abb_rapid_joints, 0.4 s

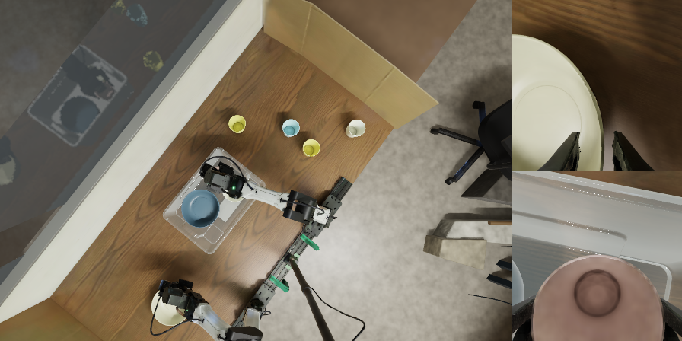R joints 19 118 91 -31 4 6, 495 -99 111, 50 10 -86, 18 -98 -1, 77. L joints 17 91 47 -15 -12 5, 330 396 77, 40 36 -84, 34 -91 -23, 25. Camera 307 -146 1443, 5 -6 -100, -79 -61 0
T_ROB_R: MoveAbsJ [19.3,118.2,90.9,-31.2,4.3,5.8], vmax, fine, tool0;
T_ROB_R: g_MoveTo 77.2;
T_ROB_L: MoveAbsJ [16.6,90.6,46.7,-15.4,-12.1,4.5], vmax, fine, tool0;
T_ROB_L: g_MoveTo 24.9;

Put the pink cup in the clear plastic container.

T_ROB_R: MoveAbsJ [19.3,122.7,93.9,-32.1,4.4,5.7], vmax, fine, tool0;
T_ROB_R: g_MoveTo 66.4;
T_ROB_L: MoveAbsJ [16.5,92.3,47.3,-15.0,-12.0,4.6], vmax, fine, tool0;
T_ROB_L: g_MoveTo 25.1;
